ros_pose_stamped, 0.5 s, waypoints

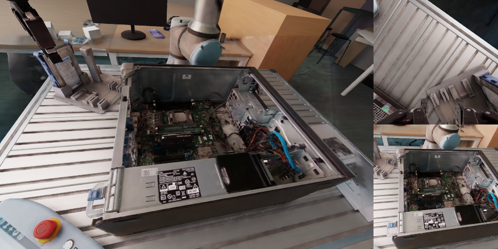R 260 -394 202, 1 7 -100, -81 -58 -5, 42. Camera 693 -158 410, -63 23 -75, 20 97 13
pose: {position: {x: 0.2604, y: -0.3937, z: 0.2019}, orientation: {x: -0.888, y: 0.458, z: 0.012, w: 0.035}}
gripper: {position: 0.0420}

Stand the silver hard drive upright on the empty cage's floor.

pose: {position: {x: 0.1210, y: -0.4518, z: 0.1832}, orientation: {x: -0.969, y: 0.247, z: -0.007, w: -0.001}}
gripper: {position: 0.0416}
